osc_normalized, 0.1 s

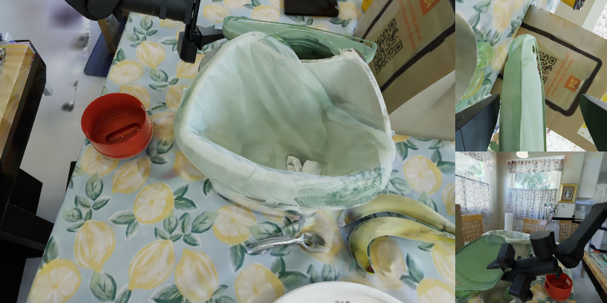R 569 211 167, 94 6 -33, 28 40 87, 61. Camera 519 -253 532, 4 45 -89, 100 -8 1

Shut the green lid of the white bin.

[0.008, 0.019, 0.125, 0.239, -0.005, -0.058, -0.40]
